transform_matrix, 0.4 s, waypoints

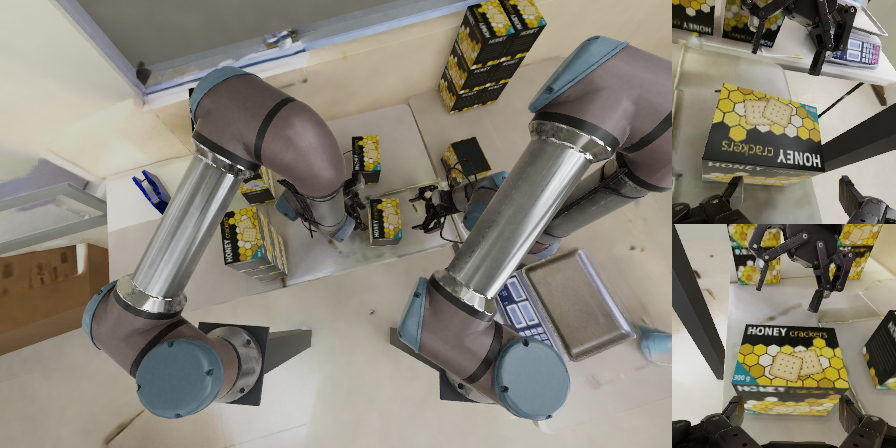R 424 -213 148, 0 65 -76, 100 4 3, 88. L 411 -55 147, -31 -55 -78, -92 -2 39, 88. Camera 83 1 1175, 29 4 -96, -1 -100 -4
right matrix: -0.056 0.998 -0.002 0.424 0.757 0.044 0.652 -0.213 0.651 0.035 -0.759 0.148; gripper: 0.088
left matrix: 0.230 -0.921 -0.313 0.411 -0.836 -0.023 -0.548 -0.055 0.497 0.388 -0.776 0.147; gripper: 0.088

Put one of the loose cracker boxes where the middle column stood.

right matrix: -0.057 0.998 -0.004 0.425 0.756 0.046 0.653 -0.206 0.652 0.034 -0.757 0.119
left matrix: 0.231 -0.921 -0.314 0.413 -0.837 -0.023 -0.547 -0.056 0.497 0.389 -0.776 0.117
